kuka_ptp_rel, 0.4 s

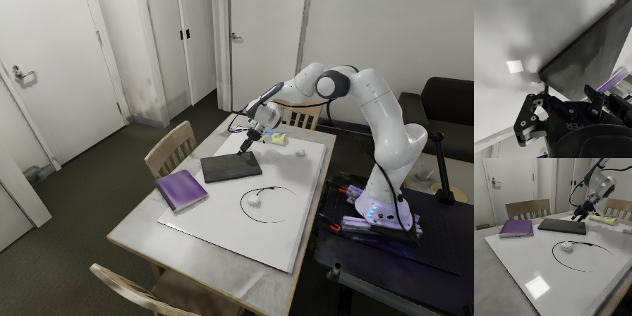R joints -24 47 6 -97 56 145 -69, 694 -142 28, 38 43 -82, -10 90 43, 88. Camera 221 918 884, 34 -72 -61, -91 -42 -1

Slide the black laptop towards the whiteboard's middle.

PTP_REL {A1 -1.09, A2 -3.55, A3 2.73, A4 -7.33, A5 6.16, A6 5.91, A7 -3.02}
